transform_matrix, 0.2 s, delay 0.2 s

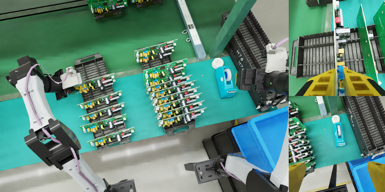R 252 -335 308, 46 -10 -88, -23 -97 0, 94. L 440 255 131, 14 -63 -76, -99 -4 -14, 10. Camera 80 71 939, 30 -7 -95, -23 -97 0
right matrix: 0.857 -0.227 0.463 0.252 -0.202 -0.974 -0.105 -0.335 0.475 -0.004 -0.880 0.308; gripper: 0.094
left matrix: -0.055 -0.989 0.136 0.440 -0.774 -0.044 -0.632 0.255 0.631 -0.140 -0.763 0.131; gripper: 0.010

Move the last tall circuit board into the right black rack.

right matrix: 0.856 -0.228 0.463 0.252 -0.203 -0.974 -0.104 -0.335 0.475 -0.005 -0.880 0.309
left matrix: -0.055 -0.989 0.136 0.440 -0.769 -0.045 -0.638 0.254 0.637 -0.139 -0.758 0.132; gripper: 0.016
